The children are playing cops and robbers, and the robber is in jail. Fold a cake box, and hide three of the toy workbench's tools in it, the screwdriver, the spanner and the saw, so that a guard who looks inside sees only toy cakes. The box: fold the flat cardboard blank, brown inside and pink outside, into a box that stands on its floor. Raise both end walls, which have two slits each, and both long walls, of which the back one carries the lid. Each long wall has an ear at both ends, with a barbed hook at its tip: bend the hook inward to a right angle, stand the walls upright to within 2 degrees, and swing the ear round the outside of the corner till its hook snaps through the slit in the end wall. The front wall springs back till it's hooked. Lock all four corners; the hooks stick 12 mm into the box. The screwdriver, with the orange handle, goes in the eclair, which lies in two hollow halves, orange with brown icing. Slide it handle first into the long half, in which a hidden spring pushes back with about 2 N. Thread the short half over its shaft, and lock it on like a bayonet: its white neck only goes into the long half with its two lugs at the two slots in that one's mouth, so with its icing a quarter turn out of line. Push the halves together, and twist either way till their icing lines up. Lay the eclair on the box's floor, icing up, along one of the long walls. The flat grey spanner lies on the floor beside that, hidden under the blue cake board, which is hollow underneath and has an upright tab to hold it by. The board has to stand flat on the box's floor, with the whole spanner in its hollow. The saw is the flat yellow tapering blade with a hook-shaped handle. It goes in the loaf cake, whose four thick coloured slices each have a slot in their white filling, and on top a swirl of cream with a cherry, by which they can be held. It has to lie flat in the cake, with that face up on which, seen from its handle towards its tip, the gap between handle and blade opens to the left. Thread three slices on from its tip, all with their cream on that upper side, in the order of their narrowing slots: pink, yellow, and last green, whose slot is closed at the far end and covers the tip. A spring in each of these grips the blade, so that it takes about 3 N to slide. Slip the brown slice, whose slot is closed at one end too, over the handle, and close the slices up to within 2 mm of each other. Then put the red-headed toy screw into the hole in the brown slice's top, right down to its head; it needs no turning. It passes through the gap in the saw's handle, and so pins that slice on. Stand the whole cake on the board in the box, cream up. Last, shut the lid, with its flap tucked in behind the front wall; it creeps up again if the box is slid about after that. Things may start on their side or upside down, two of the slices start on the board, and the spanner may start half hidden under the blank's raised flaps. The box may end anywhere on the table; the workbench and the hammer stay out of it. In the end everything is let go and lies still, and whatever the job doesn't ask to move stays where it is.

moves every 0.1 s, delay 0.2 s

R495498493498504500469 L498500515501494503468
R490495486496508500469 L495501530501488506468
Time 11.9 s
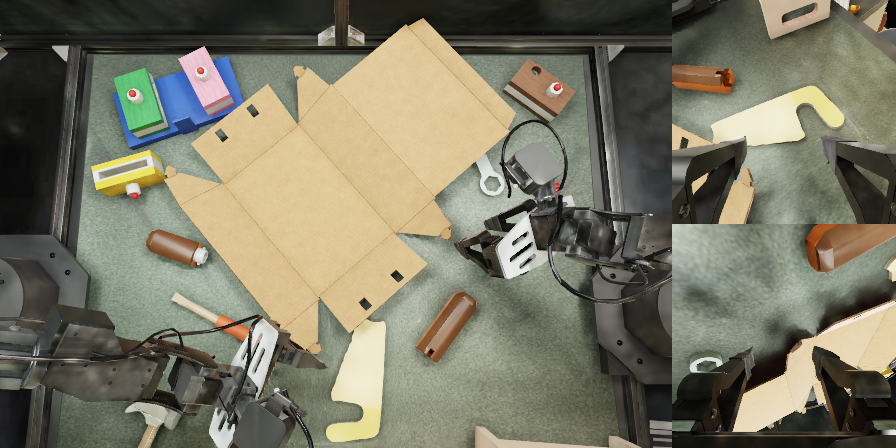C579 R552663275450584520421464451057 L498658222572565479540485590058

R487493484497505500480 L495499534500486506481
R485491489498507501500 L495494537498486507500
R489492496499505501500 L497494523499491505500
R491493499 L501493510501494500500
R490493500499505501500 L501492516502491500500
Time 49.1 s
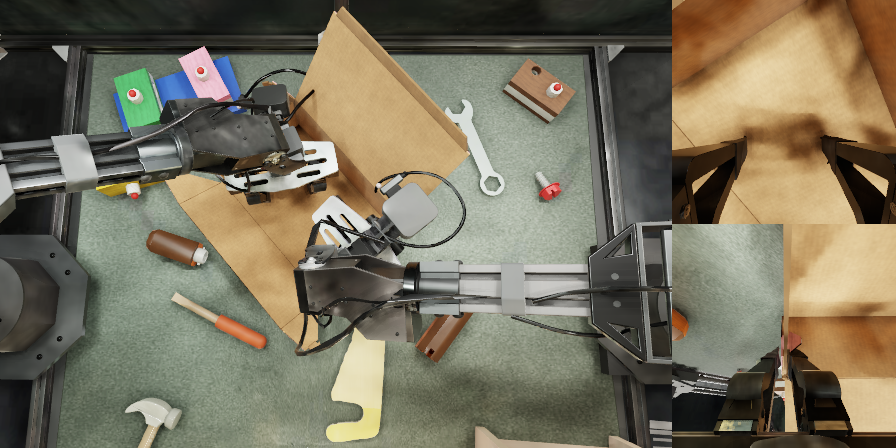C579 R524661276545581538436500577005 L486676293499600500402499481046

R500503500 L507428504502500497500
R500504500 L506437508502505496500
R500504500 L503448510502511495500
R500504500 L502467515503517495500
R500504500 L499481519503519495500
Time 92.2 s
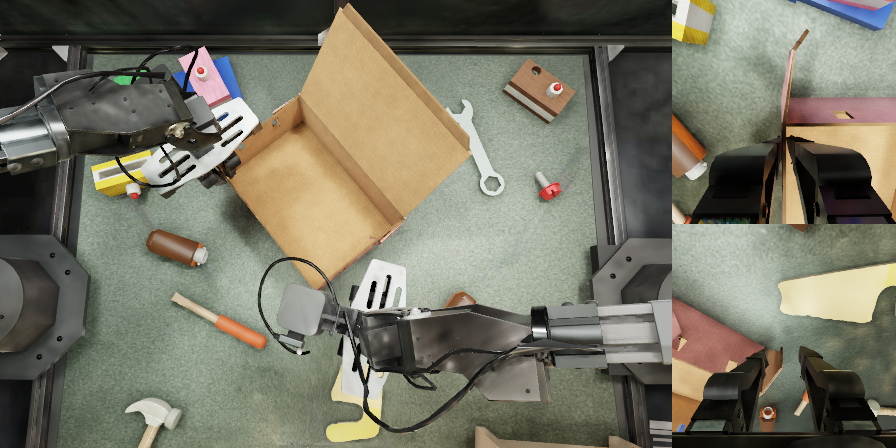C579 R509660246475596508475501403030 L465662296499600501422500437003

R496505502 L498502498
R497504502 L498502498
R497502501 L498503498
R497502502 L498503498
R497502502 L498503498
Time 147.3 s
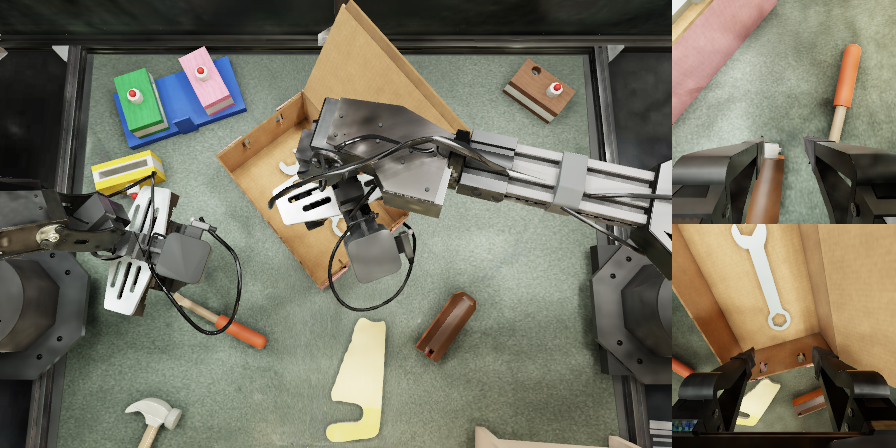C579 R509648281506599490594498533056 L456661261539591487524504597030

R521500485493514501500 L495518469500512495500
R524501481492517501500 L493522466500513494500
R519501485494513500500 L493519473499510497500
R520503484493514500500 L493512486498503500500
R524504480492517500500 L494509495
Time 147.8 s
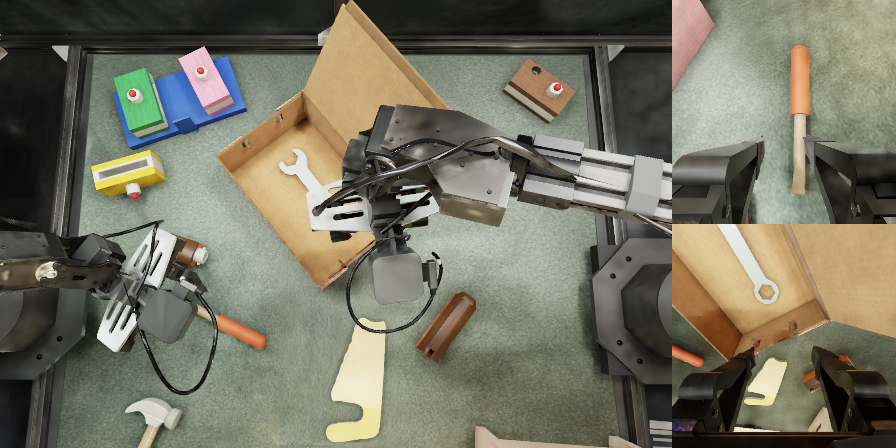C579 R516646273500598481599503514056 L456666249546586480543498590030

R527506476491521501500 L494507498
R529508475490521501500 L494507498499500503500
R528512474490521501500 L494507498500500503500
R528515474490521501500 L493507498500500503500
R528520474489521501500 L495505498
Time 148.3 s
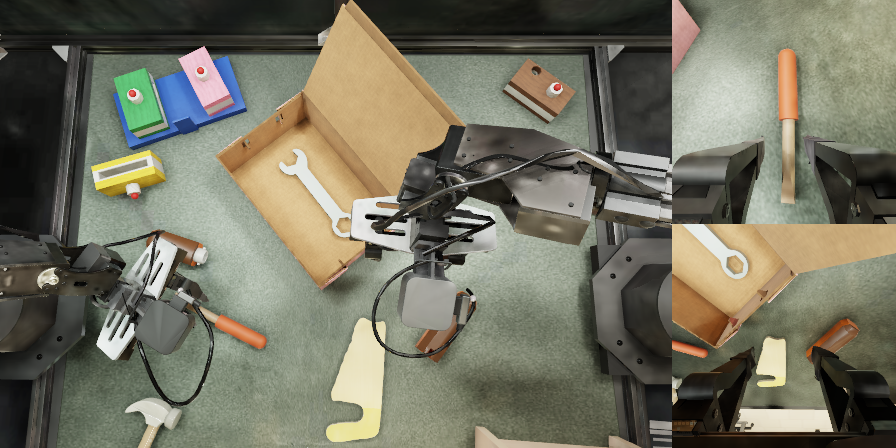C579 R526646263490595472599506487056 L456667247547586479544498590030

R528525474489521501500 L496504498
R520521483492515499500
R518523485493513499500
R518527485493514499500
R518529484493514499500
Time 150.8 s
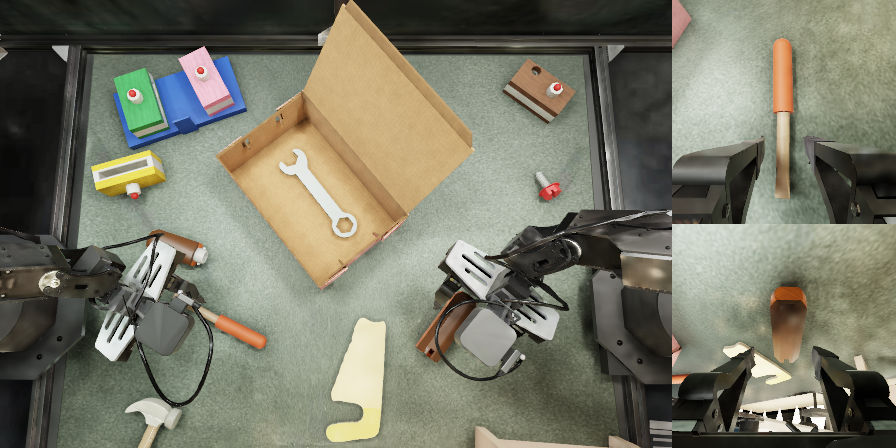C579 R545665244466586461578502437056 L454669246545587479544499590030

hold
hold
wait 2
R500507500 L501507501
R500513501 L501512500
R500513501 L501513501
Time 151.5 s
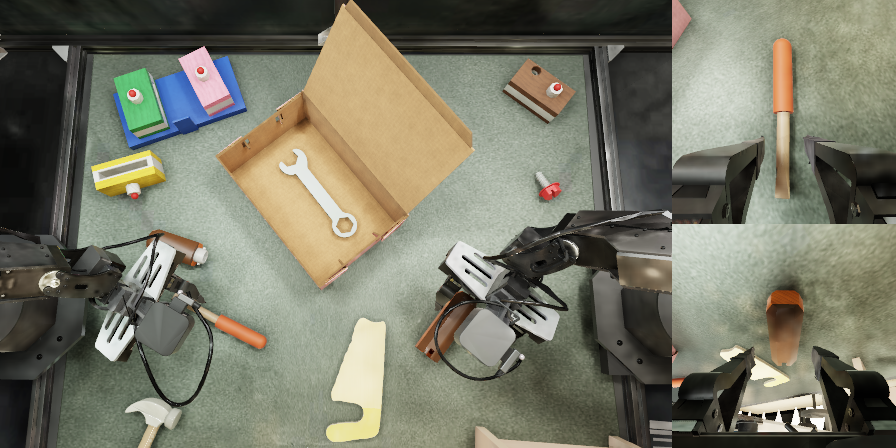C579 R545666244467586460578501438056 L455670246545587478545499589030

R500511501 L500511501
R500510500 L500509501
R500510501 L499508502
R501508500 L499507502
R501507500 L498505501
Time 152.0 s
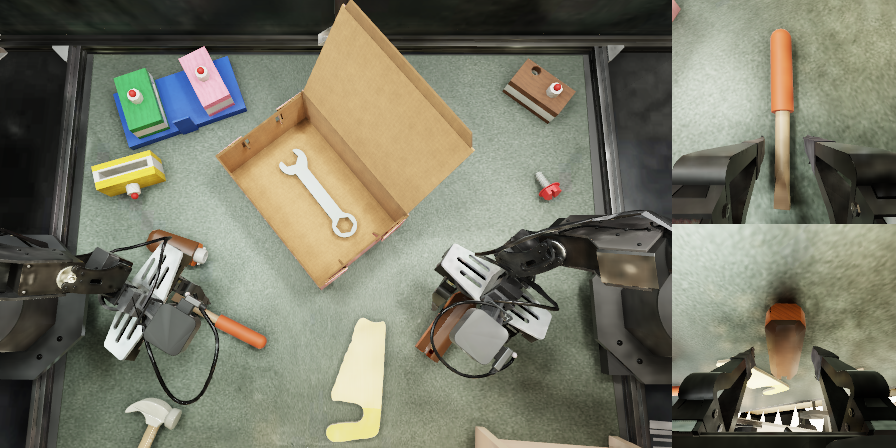C579 R545671244467586460578502438056 L455674246545587478545499589030

R501508501 L499502501
R500507501 L499501501
R501505500 L499501502
R501503500 L499500502
hold
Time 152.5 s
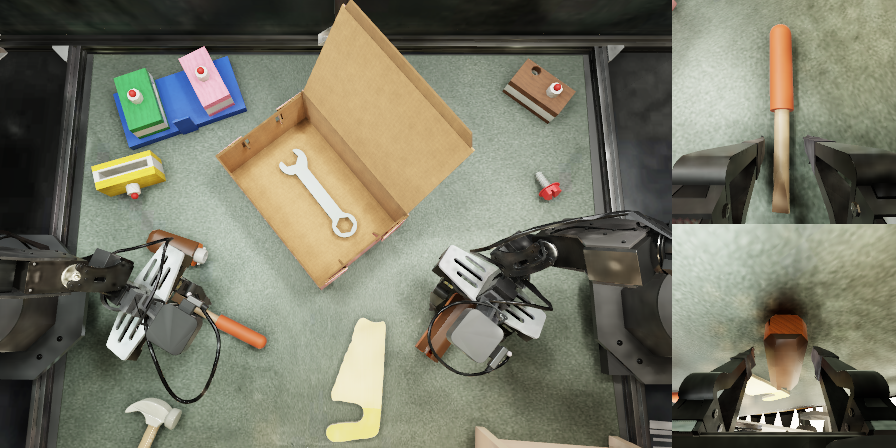C579 R545674244467586460578502438056 L455675246545587478545499589030

hold
hold
hold
hold
hold
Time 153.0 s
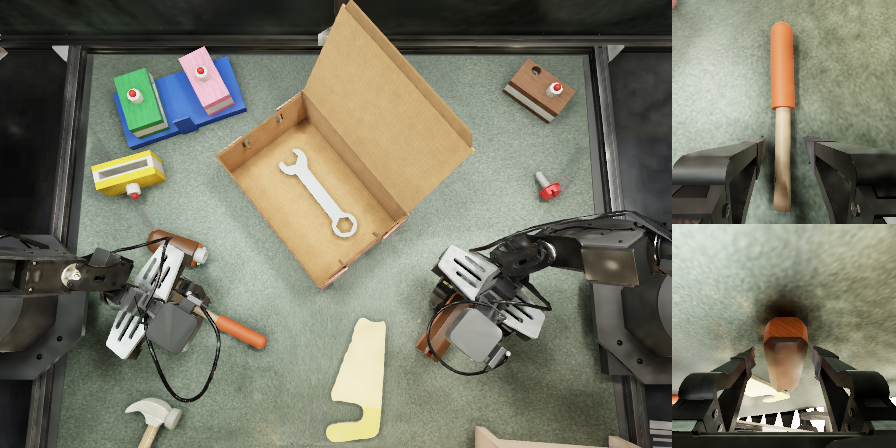C579 R545674244467586460578502437056 L455675246545587478545499590030

hold
R500499501500500499460 L500500500499500500470
R500499501500500499460 L501499500499500500470
R499499500500500500460 L501500500500500500485
R498499501500501501465 L500500499500500500490
R498499501500501501465 L501500500500500500490
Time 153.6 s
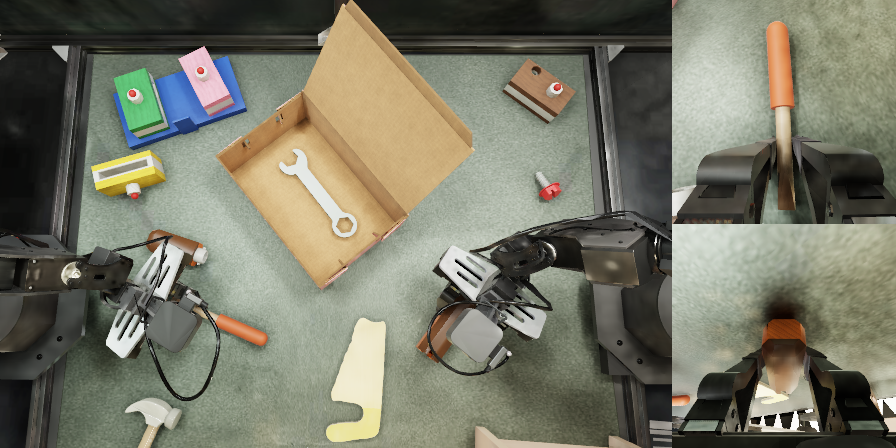C579 R546675244468586460578501438036 L455675246545587478544500590011

R499499500500500500465 L501500500500500499490
hold
hold
hold
hold
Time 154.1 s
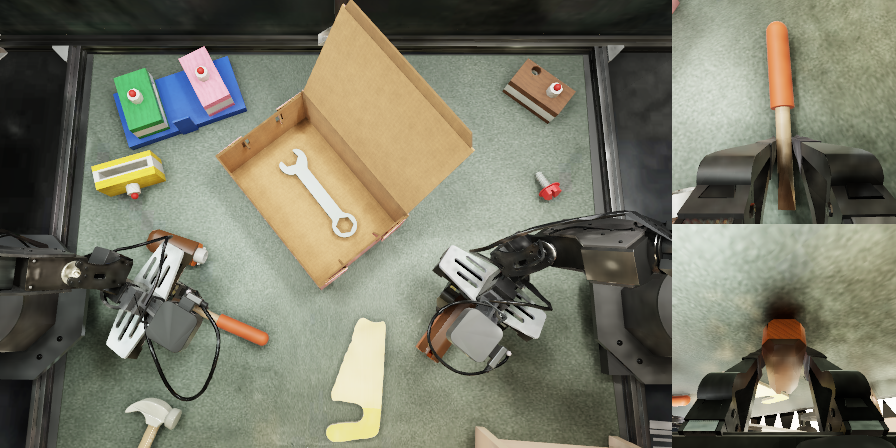C579 R546675244467586460578501438036 L455675246546586478544500590011

R499490500 L499491500
R499480499 L499481500
R494469494497503500490 L508467491501497500490
R489463489494506498490 L517459483502494499490
R487472486492508497490 L524464474503493497490
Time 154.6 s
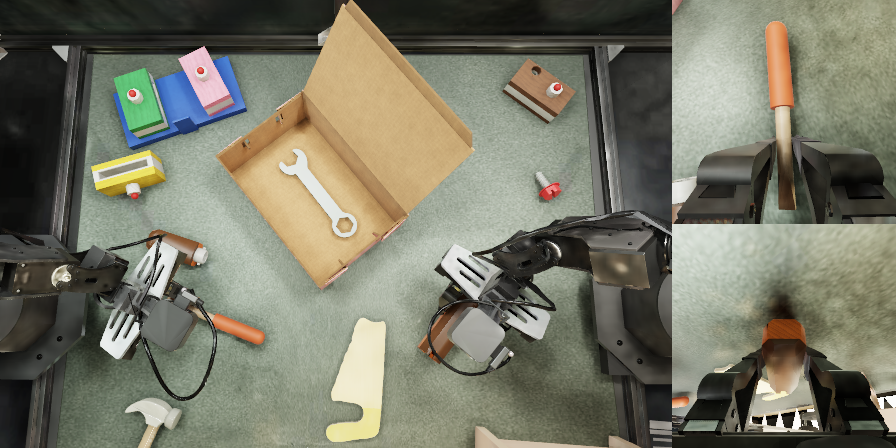C579 R546671244468586460577499436036 L454672246544587479541502591011

R487483484491508497490 L528472471504492497490
R487490487492508498490 L528477472504492496490
R486491487492509498490 L530479472504492496490
R486493486491510496490 L530479470503491496490
R487494486491510496490 L529481471503492497490
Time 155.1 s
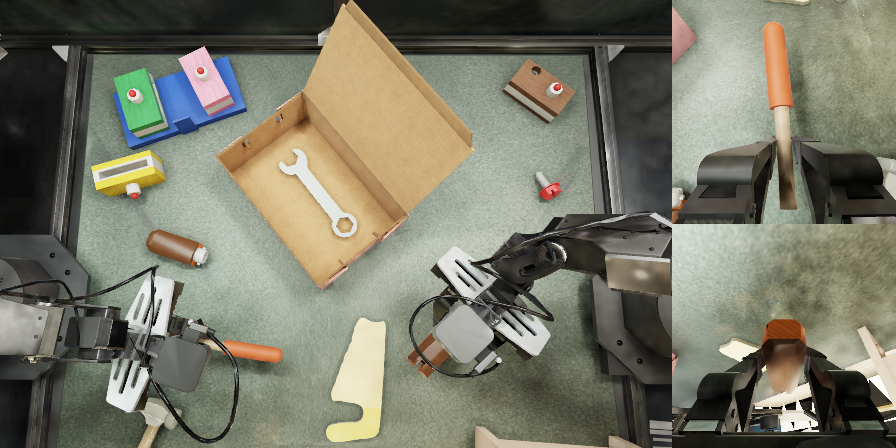C579 R541662239466582455567487427036 L461661235546588487522502597011

R487494485491509496490 L529480470503491497490
R487494485490510496490 L529479469502489497490
R487494486491509497490 L528478469501490497490
R484493485489511496490 L520484479501495497490
R482492483488513495490 L512489489501499497490
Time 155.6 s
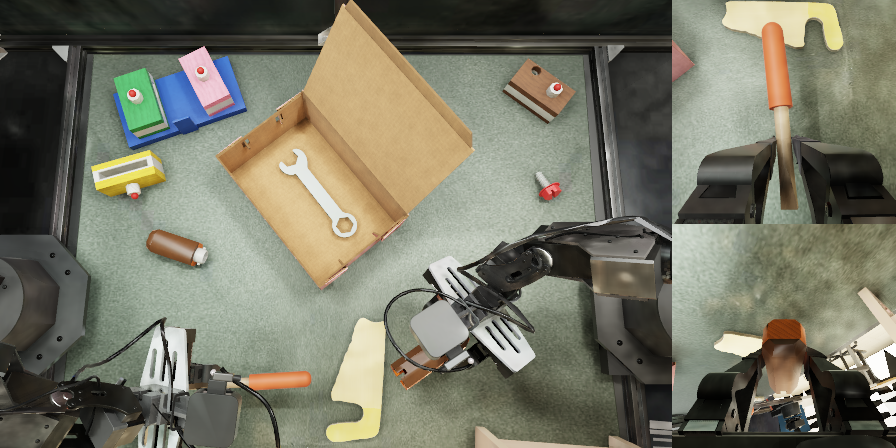C579 R537660234464578449552472419036 L471655223548588499503500600011

R481491481487515495490 L508492496
R481491481487515495490 L507493496
R480491482487515495490 L507493496
R480491483487515495490 L507492495
R486493487491509497490 L505495496
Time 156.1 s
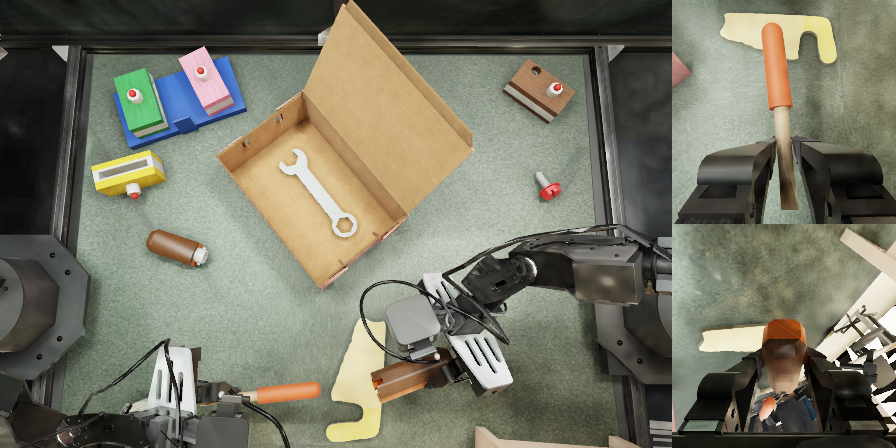C579 R530657227459572444530452417036 L474653220548588502500498600011

R487494488492508498490 L503497498
R488494488492508498490 L501499499
R487494488493508498490 L501499499
R490494491495506499490
R492495492496505499490
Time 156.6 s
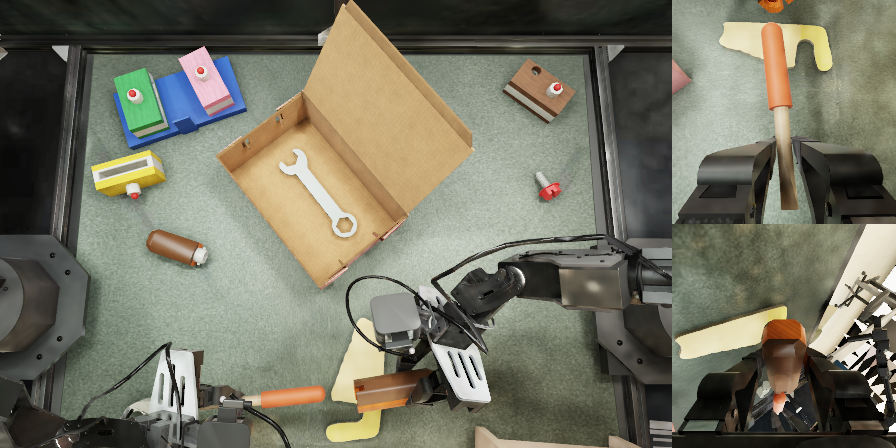C579 R525655222453566441512439422036 L475652219550587501501498600011

R492496494495505499490
R490495493495505499490
R490495494495505499490
R491495493496505499490
R492495494497504499490
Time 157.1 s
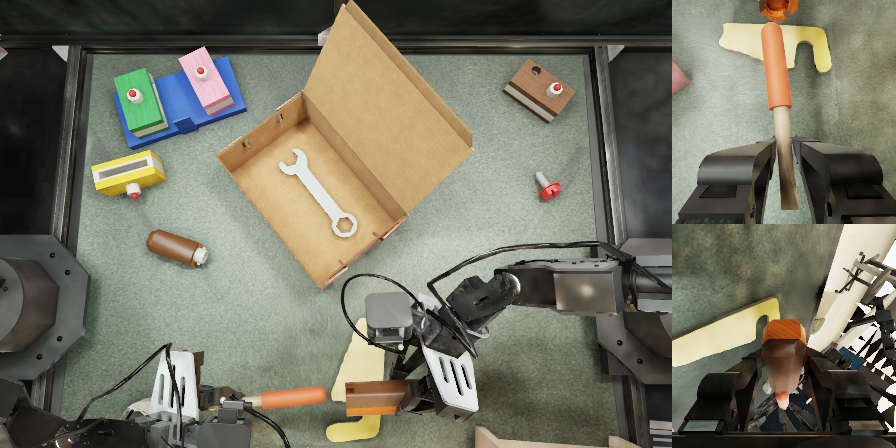C579 R522653220450563441503433426036 L475652219550587501501499600011

R495497495
R496497496
R497497498
R498498497
R497497497
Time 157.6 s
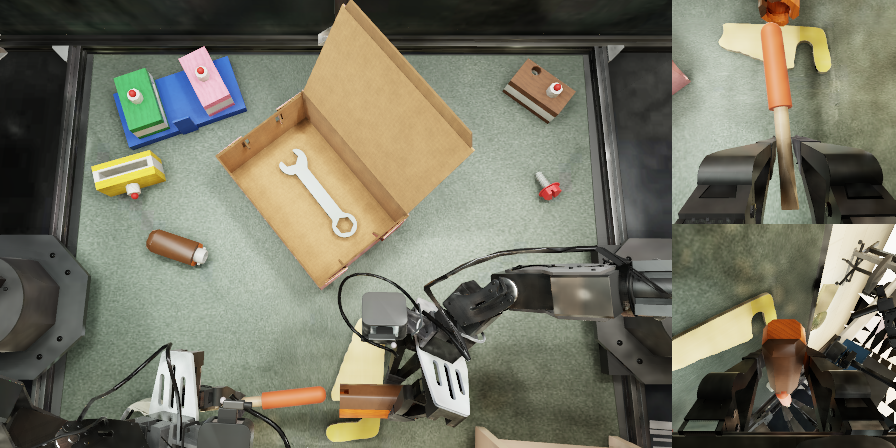C579 R520653219448562441497430429036 L475652219550587501501499600011

R497498498
R499499498
hold
hold
hold
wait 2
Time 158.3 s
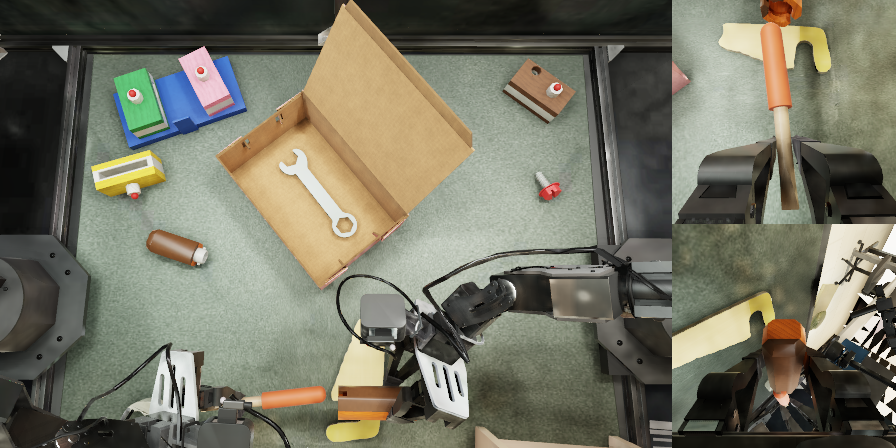C579 R519652218448562441498430428036 L475652219550587501501499600011

L501500503500501500491
L503500506500502500491
L504500506500502500491
L504500507500503500491
L503500505500505500491
L503499502499507500491
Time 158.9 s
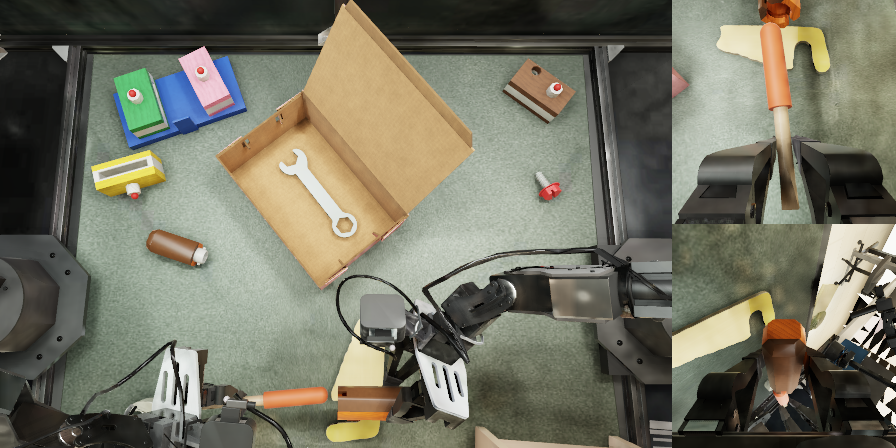C579 R519652218448562441498430428036 L476652219550587499504498600011

L502500500499507500491
L501499500499504500491
hold
L501499502
L501499502
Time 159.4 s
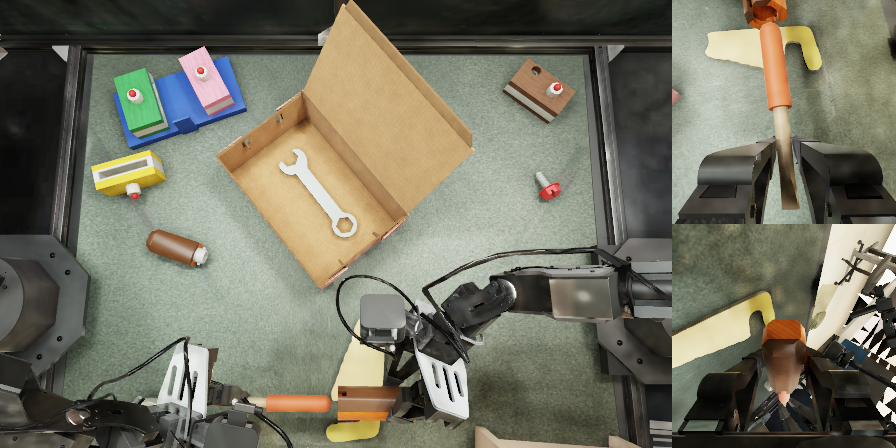C579 R519652218448562441498430428036 L476652219549587494514499599011

L501499502
L501498502
L501499502
hold
hold
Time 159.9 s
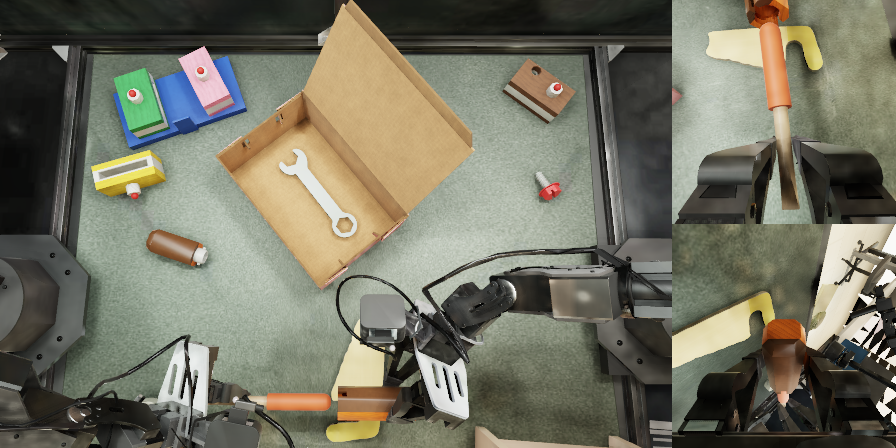C579 R519652218448562441498430428036 L477652219549587494513499599011

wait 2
L501499501
L502499501500499499491
L505499502
L508499501
L510500501
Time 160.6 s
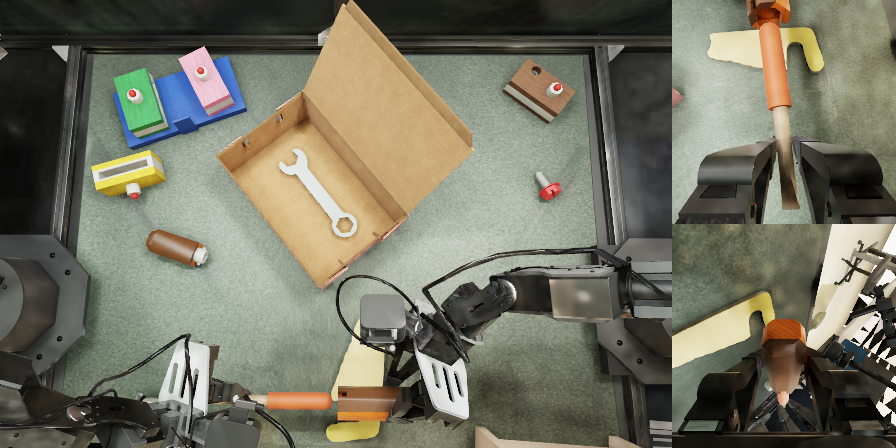C579 R519652218448562441498430428036 L477651220550587494513499599011

L510503500
L507504500
L507503501
L510501501
L509502503
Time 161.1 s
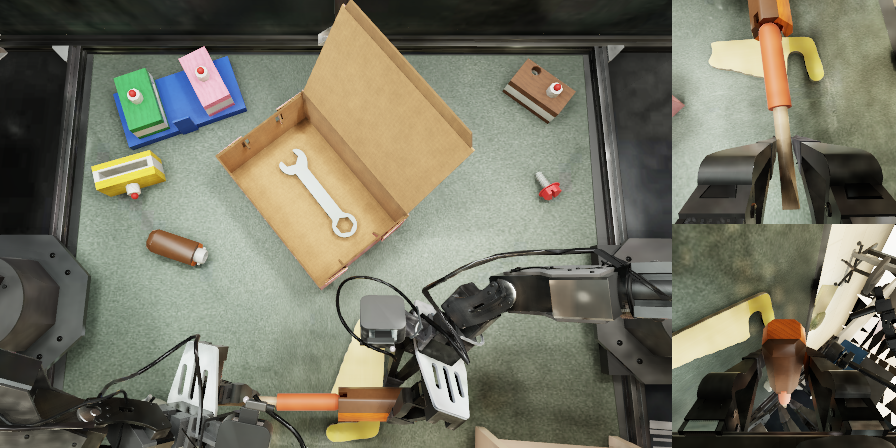C579 R520652218448562441499430428036 L480651219550586494513499599011

L510501502
L509503501
L507503500
L504503500
L502503501
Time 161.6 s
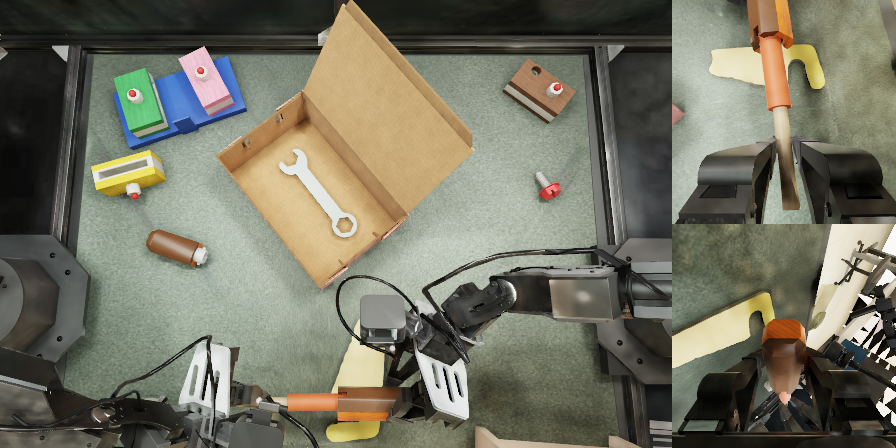C579 R519652218448562441498430428036 L483651219550586494513499599010

L501504501
L501504502
L501503501
L500502501
L499502501
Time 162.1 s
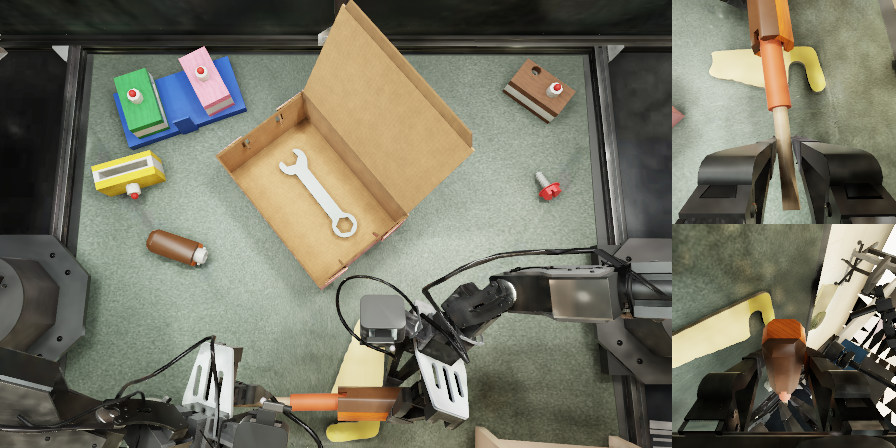C579 R519652218448562441498430428036 L484651219550586494513499599010

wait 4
L507500501
L513501503
L517501503
L519500502
R499498499 L518499500
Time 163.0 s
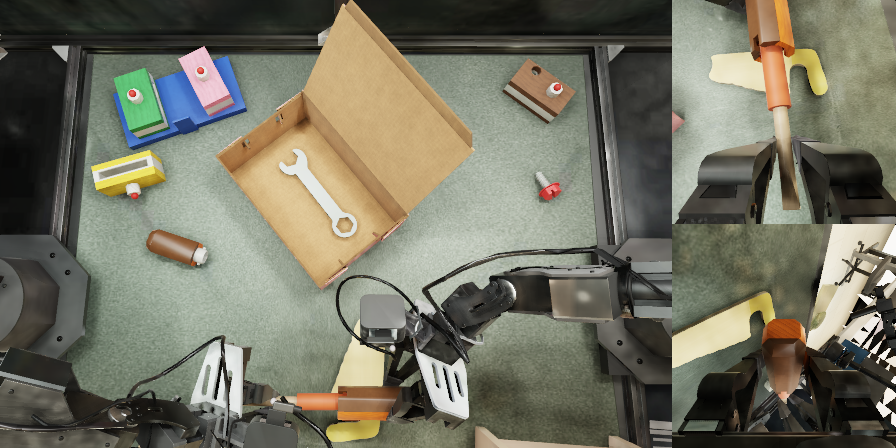C579 R519652218448562441499431428036 L487652219550587495513498599010

L518499500
L512498501
L511498500
L512498500
L512498500
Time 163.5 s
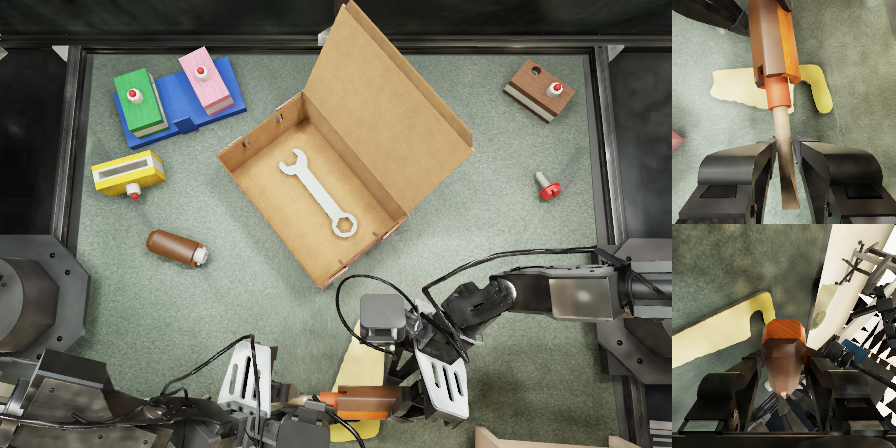C579 R519652218448562441498430428036 L493652219550587495513498599010

L508498501
L507498500
L508498500
L509498499
L509498499
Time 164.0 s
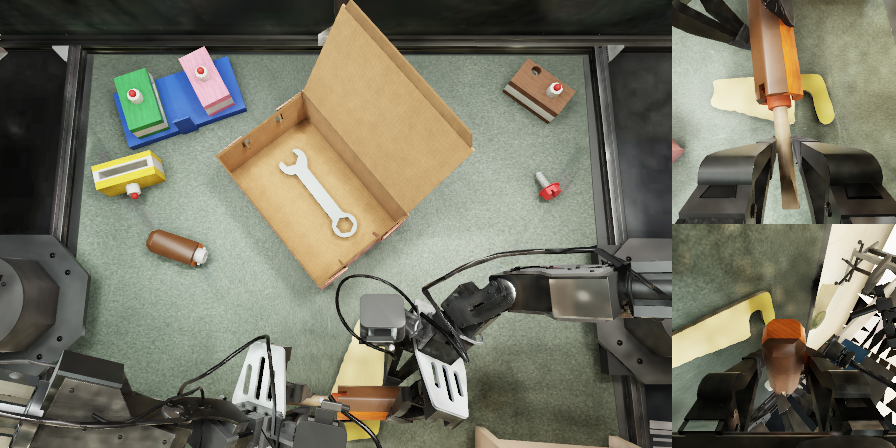C579 R519652218448562441498430428036 L497652219549587495513498599010

L506498499
L504497499
L502498500
L501498500
L501498500
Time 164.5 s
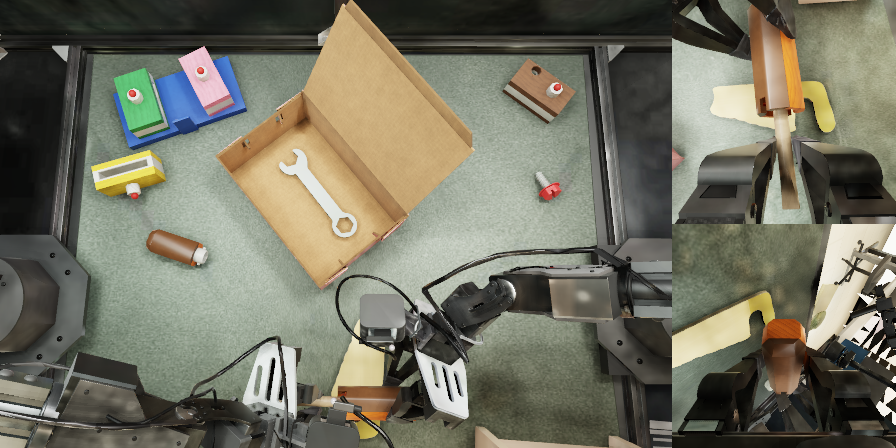C579 R519652218448562441498430428036 L500652219549587495513498599010

L501498500
L501498500
L501498500
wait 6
R515500503 L500499499500501500540
R530501508 L499499498500501500540
R536501510 L499499497500501500537
R524501510 L490488503500500500517
R512502507 L481478509500499500505
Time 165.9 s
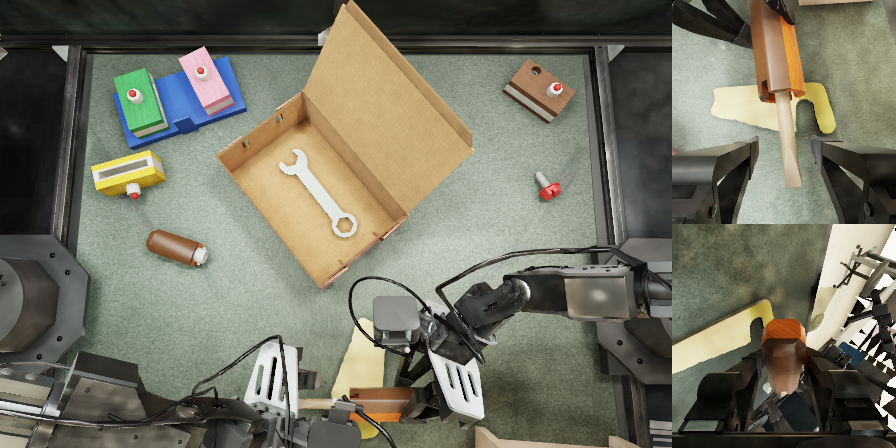C579 R526652219449562440500431428036 L500652219550587495513499599051

R506502504 L483481508
R504502503 L480488516500500499500
R504502502 L476492524500500498500
R503501503 L473491532499499498500
R503501502 L478495523
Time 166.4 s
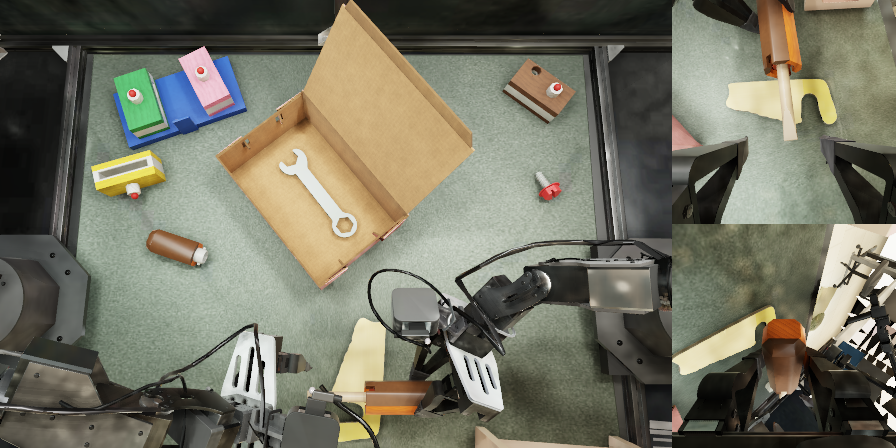C579 R528652220448562441500431428036 L495645224551586495512499599056

R502501502 L477500523499500498500
L473503524499501498500
L469503529499501497500
L476504522
L476508521499501498500
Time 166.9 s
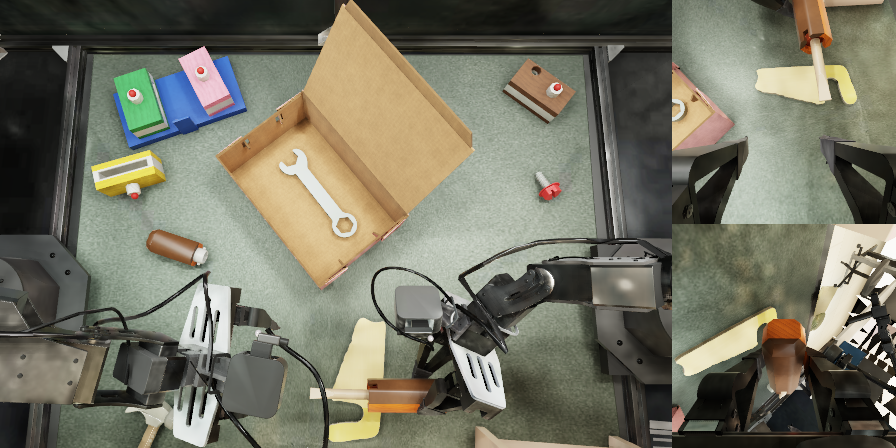C579 R529652221448562441499430428036 L484641237556583494512499599056

L473514522499501498500
L470516527498500498500
L476515521
L477516519498500499500
L473520519498501499500
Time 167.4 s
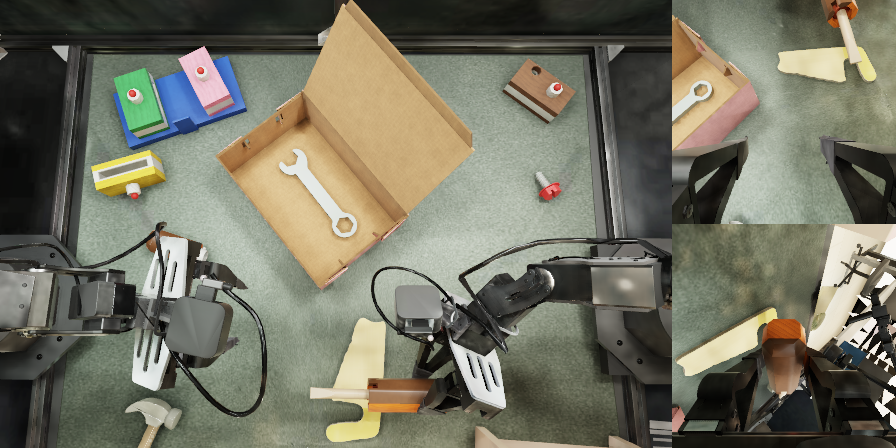C579 R529652221448562441499430428036 L474643249560580494513498599056

L470522524497500498500
L477519517496498500500
L476521513496499499500
L471525510496504499500
L469526513496503499500
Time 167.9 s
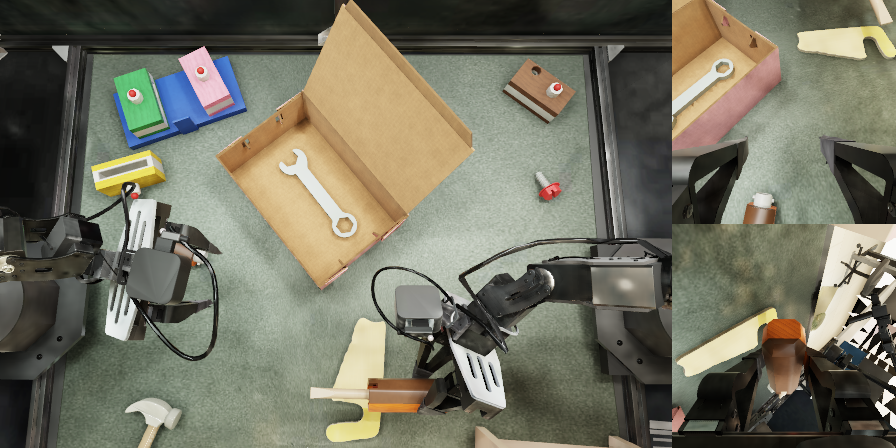C579 R529652221448562441499430428036 L466648258564577492516497599056

L469525514494501499500
L471524511494502499500
L472524510494502499500
L479519503494501500500
L483517500494502500500
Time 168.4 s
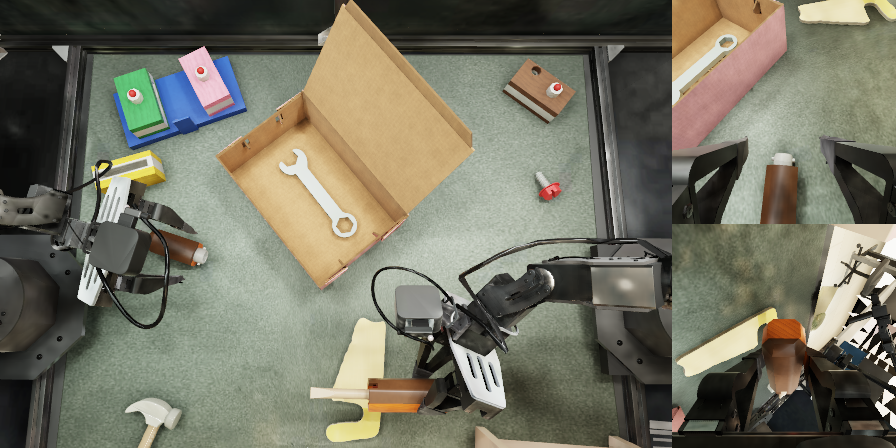C579 R529652221448562441499430428036 L453656267567574488524494597056

L485517497494504500500
L485516498494503500500
L488514497493502500500
L490512495494502500500
L491511494494502501500
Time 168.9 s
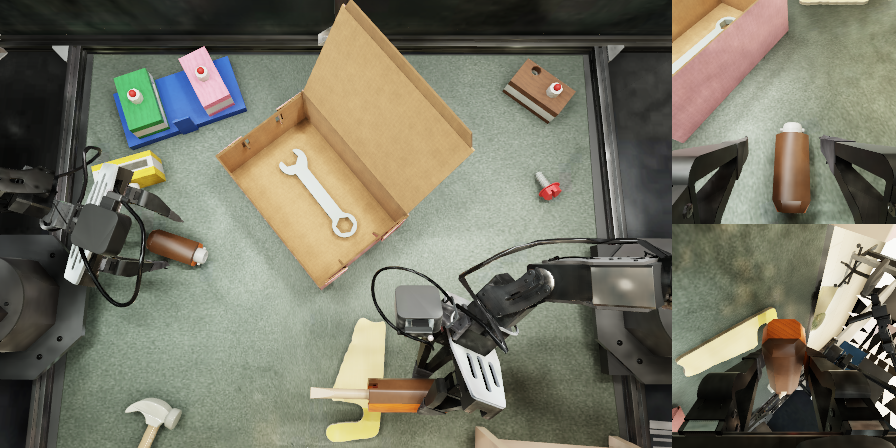C579 R529652221448562441499430428036 L448660271567572484528495596056

L492510492494502501500
L491510492495502500500
L492510493495502500500
L494508492495501500500
L496507490495501501500
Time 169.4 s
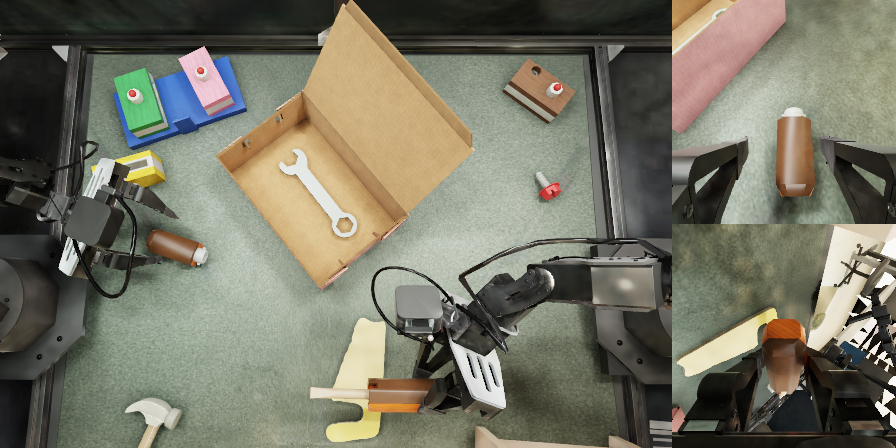C579 R529652221448562441499430428036 L445663273567571482531495595056

L497505490495501501500
L497505489495501501500
L498505490495500500500
L498505490495500500500
L499503492496500500500
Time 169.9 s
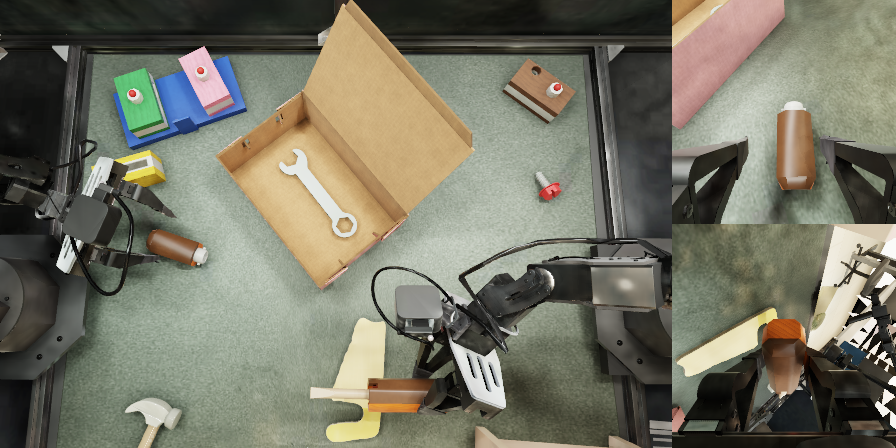C579 R529652221448562441499430428036 L444663273567571480531496595056

L499502495
L499502496
hold
hold
hold
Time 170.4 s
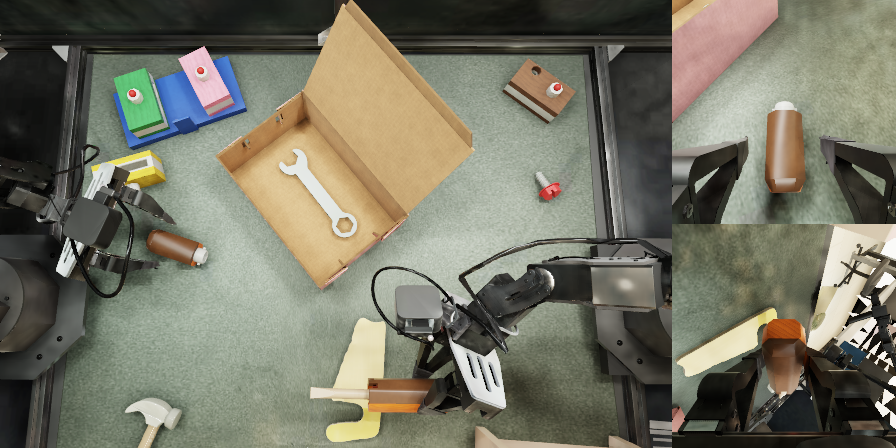C579 R529652221448562441499430428036 L444664270567571478531500595056

hold
L500507500
L500513500
L500513500
L500511501
L500510501
L500510501
